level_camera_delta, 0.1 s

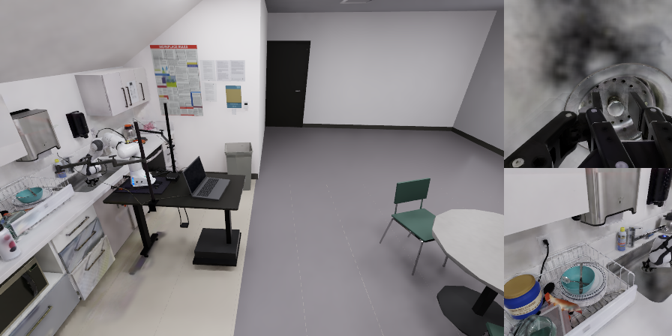R -1751 1381 2318, -19 98 7, -69 -9 -71, 33. Camera 1231, 0 45 89, 100 0 0

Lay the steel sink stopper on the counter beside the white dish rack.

R491508505501500503501
